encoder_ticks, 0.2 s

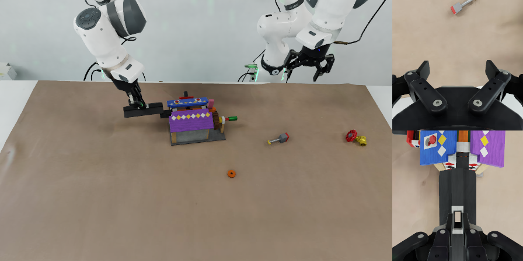R joints 38 -12 -19 -132 12 124 -86, 451 -198 178, -4 26 -96, 99 17 0, 16. L joints 1 -32 -9 -136 -5 105 8, 386 369 252, 0 0 -100, -17 -98 0, 88. Camera 1073 -34 853, -60 3 -80, 2 100 3
2482,1910,1828,551,2188,3458,1072,16,2059,1680,1948,498,1993,3245,2142,88

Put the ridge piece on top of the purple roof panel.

2481,1924,1836,563,2192,3463,1098,0,2059,1680,1948,498,1993,3245,2142,88
